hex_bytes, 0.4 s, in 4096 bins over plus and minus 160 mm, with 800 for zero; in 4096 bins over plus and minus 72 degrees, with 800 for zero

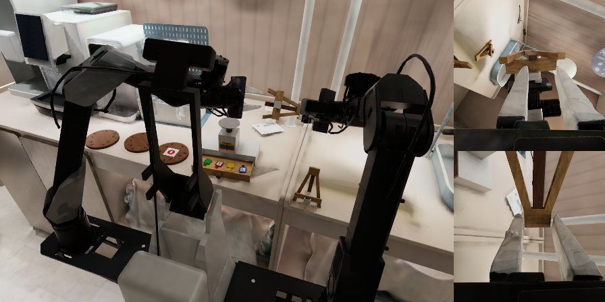R 224 390 734, -48 37 80, 17 -85 49, 31. L 85 343 707, 79 32 52, 9 -91 41, 34. Camera 652, 0 59 81, 100 0 0

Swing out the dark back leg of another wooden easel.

84B84080F7EC82A7A2CB480B817804800800800A7B
